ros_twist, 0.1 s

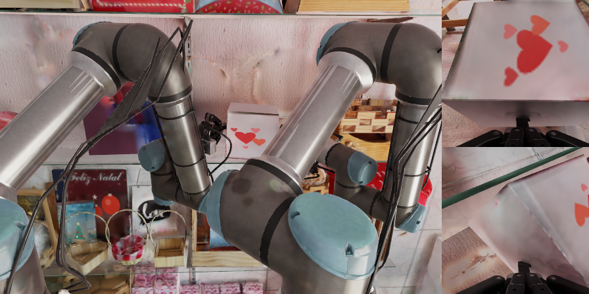R 615 -317 94, 88 46 6, -43 75 51, 0. L 647 -126 95, 72 -69 4, 7 1 -100, 1. Camera -338 -59 421, 92 -5 -38, -5 -100 1

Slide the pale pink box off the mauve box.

right_twist: {linear: {x: -0.005, y: -0.015, z: -0.002}, angular: {x: 0.00, y: 0.00, z: 0.00}}
right_gripper: {position: 0.000}
left_twist: {linear: {x: 0.004, y: 0.035, z: 0.055}, angular: {x: 0.00, y: 0.00, z: 0.00}}
left_gripper: {position: 0.000}
